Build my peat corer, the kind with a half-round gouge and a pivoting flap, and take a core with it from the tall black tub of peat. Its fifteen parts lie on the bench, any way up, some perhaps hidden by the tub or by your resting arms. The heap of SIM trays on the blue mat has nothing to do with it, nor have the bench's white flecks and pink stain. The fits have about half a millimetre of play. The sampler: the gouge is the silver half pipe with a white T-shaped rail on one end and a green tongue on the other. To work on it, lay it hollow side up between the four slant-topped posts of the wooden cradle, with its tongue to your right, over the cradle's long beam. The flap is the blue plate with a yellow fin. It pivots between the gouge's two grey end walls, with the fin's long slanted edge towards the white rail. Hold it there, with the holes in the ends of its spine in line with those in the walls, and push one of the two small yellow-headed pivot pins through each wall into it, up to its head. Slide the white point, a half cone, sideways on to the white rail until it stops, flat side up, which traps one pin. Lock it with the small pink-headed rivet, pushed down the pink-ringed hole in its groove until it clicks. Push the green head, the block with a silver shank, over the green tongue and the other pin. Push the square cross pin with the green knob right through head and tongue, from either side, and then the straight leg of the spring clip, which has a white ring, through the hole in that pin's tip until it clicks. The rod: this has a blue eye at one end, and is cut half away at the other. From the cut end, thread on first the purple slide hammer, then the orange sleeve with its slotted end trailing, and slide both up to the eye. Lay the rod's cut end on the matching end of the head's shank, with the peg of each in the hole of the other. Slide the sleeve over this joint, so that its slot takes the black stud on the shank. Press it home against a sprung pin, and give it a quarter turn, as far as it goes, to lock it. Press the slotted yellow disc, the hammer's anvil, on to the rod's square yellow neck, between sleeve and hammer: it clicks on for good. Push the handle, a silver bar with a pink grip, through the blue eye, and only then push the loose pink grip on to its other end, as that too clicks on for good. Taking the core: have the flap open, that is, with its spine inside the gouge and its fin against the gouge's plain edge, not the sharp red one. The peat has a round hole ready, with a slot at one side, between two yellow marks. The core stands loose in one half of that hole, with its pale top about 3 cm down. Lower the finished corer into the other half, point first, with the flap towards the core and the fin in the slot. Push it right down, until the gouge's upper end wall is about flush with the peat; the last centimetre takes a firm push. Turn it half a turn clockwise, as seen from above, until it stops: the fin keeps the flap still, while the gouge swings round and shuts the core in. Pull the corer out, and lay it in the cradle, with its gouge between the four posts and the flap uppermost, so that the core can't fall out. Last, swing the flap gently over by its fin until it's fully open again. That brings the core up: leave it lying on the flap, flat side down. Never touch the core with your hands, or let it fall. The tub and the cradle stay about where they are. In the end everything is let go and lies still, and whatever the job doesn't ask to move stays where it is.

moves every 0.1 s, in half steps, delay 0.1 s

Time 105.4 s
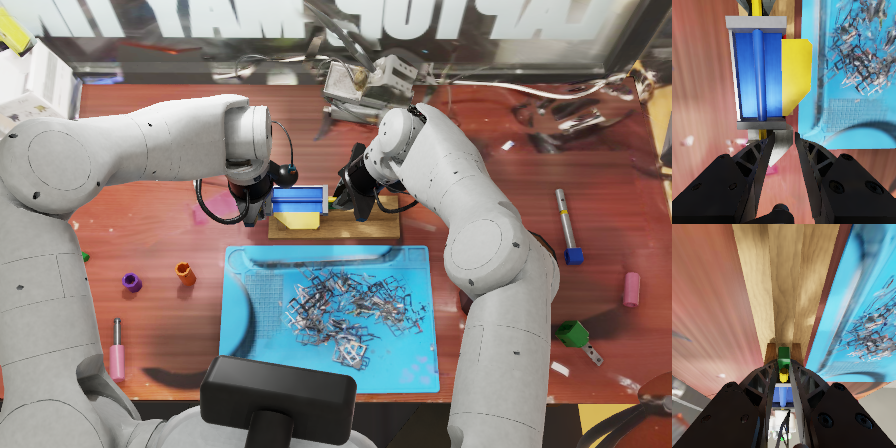C565 R503764387450587501500501400014e552669319 L470759381500600505500505400029e423644335

L501494492534500497500
L501494492534500497500
L500494490532498499500
L502496488532498499500e476506492
L502502488518500497500e491500497
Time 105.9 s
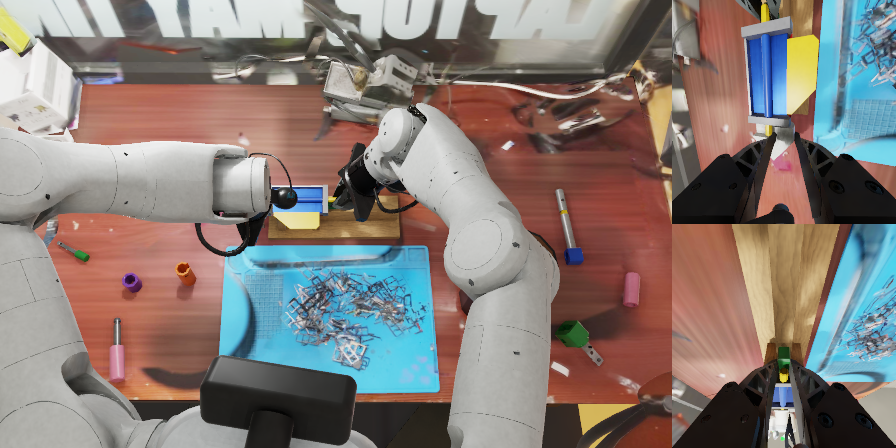C565 R503764387450587501500501400014e552669319 L470757381501592538501538408029e414644332

L496504490
L496498503
hold
L499500504
L499500506
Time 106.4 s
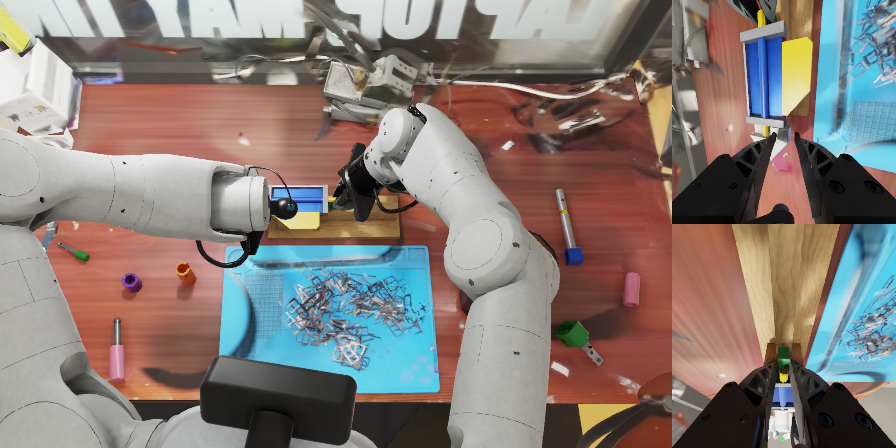C565 R503764387450587501500501400014e552669319 L470757380502592539501539408029e414644332

L499500506
L499500506e519484503
L499502506e523480505
L498498510
L499498508
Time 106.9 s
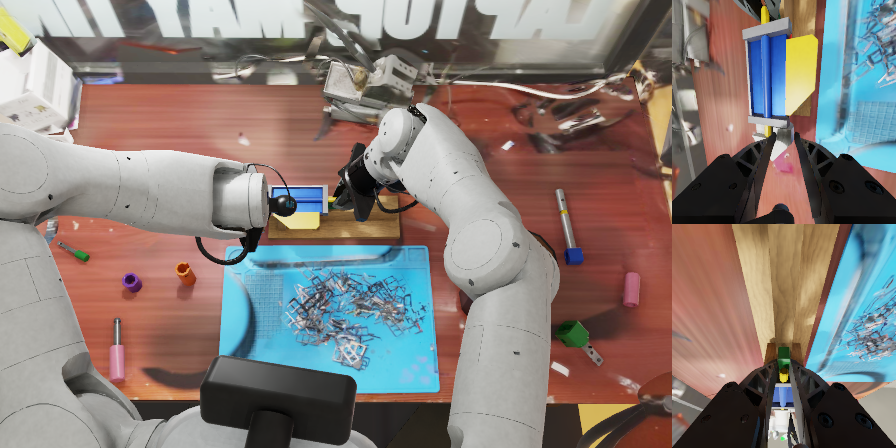C565 R503764387450587501500501400014e552669319 L469758382502592539501539408029e416642333

L501498508
L501500508
L501500508
L499500506e516488501
L499500506e516488501
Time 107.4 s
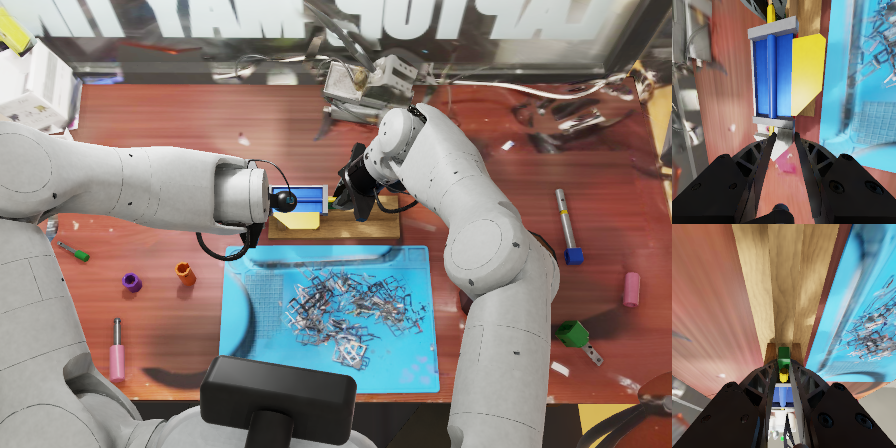C565 R503764387450587501500501400014e552669319 L470758383502592539501539408029e417641333

L499498506
L501498506
L499498506
L499498506
L499498506
L499496506
L499496506
L501498506
L501498504
L500500500
hold
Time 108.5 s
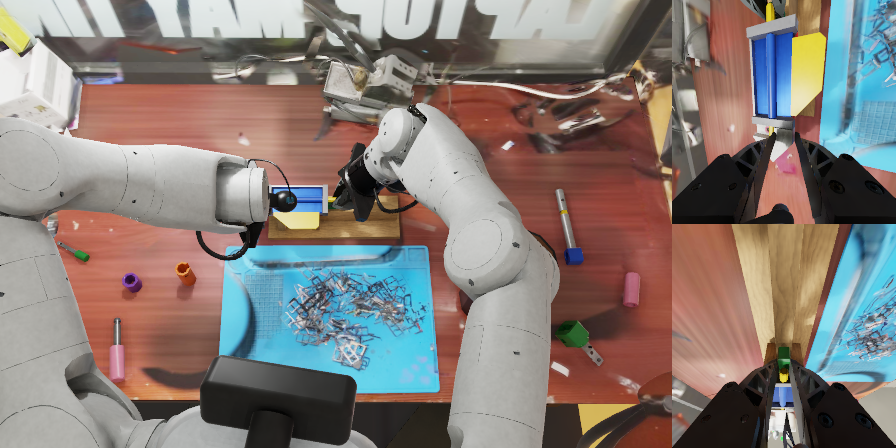C565 R502764387450587501500501400014e552669319 L470758383502592539501539408029e419640333

hold
hold
hold
R500500500500500500514 L500500500500500500507
R500500500500500500510 L500500500500500500507
R502500500502500500507
